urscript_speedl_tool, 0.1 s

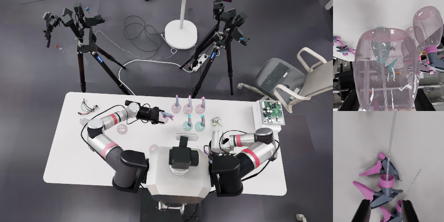R 326 1270 106, 10 96 -24, -27 -21 -94, 39. L -27 1167 356, 82 58 1, 2 -4 100, 69. Camera 1386, 0 95 32, 100 0 0

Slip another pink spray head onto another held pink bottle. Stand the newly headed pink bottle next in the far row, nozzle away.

speedl(in_tool([0.000, 0.000, 0.000, 0.00, 0.00, 0.00]), a=5) # right
rq_move(145) # right
speedl(in_tool([0.069, 0.200, -0.015, -0.88, 0.09, -0.41]), a=5) # left
rq_move(171) # left
